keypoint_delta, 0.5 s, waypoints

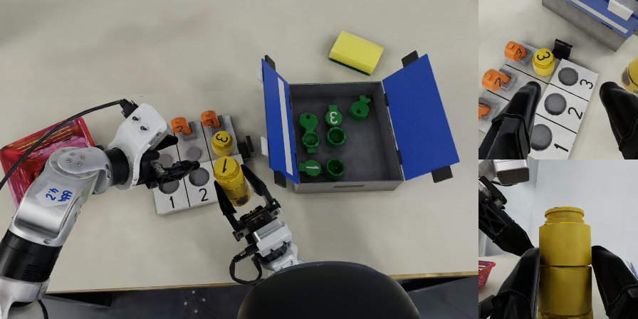R -11 523 205, -51 -47 73, 85 -13 51, 41. L -90 527 251, 65 60 47, 63 -7 -78, 44. Camera 682, 0 91 41, 100 0 0

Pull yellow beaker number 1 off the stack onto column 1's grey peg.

R500500500534495521465505479 L510457465524476458542484479
